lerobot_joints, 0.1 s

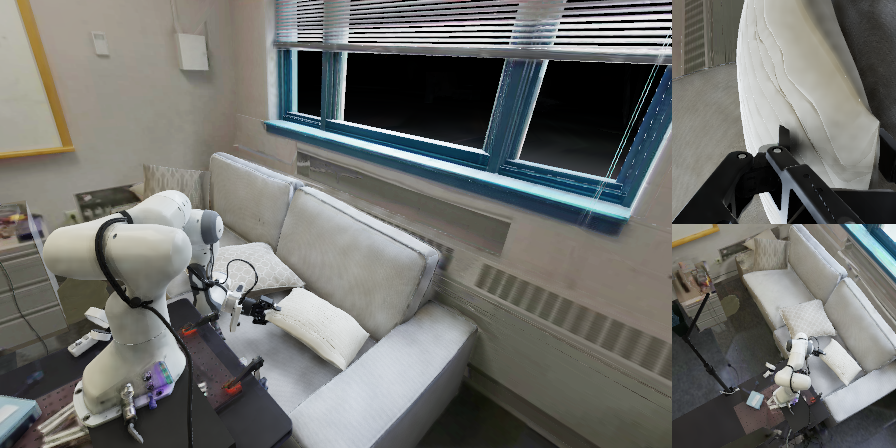R joints 50 94 -3 -70 -79 106 72, 509 218 100, 67 -69 -26, -19 18 -96, 58. Camera -98 -675 1058, 65 62 -44, 71 -70 5
{"j1.pos": 50.3, "j2.pos": 94.2, "j3.pos": -2.8, "j4.pos": -70.3, "j5.pos": -79.3, "j6.pos": 106.3, "j7.pos": 72.3, "grip.pos": 67}

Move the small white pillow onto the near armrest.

{"j1.pos": 53.5, "j2.pos": 81.6, "j3.pos": -2.6, "j4.pos": -84.5, "j5.pos": -78.6, "j6.pos": 102.5, "j7.pos": 74.6, "grip.pos": 21}
